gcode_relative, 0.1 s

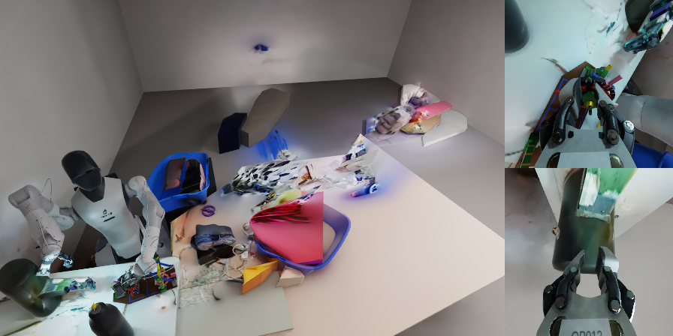R 309 -364 349, -11 -53 -84, 98 -19 -1, 21. L 519 -37 200, -17 -70 -69, -83 -27 48, 21. Camera 1532 217 1658, -66 42 -62, 53 85 0

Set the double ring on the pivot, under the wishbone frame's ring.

T1 G91 G1 X0.0 Y0.0 Z0.0 A0.0 B0.0 C0.0 S22.3
T2 G91 G1 X0.4 Y1.1 Z1.0 A0.0 B0.0 C0.0 S21.9
